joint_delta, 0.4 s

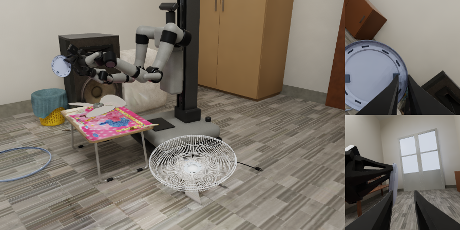R joints -4 5 -24 -98 12 -22 1, 634 2 655, 81 33 49, 43 -89 -11, 32. L joints -20 -2 13 -100 47 61 -27, 677 55 701, 61 -79 5, -60 -41 69, 13. Torso joints 199. Base. Camera 991 1697 968, -47 -81 -34, -87 50 0

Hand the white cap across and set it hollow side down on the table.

R516469501519475490496499 L476472494527500478491487 B500500500
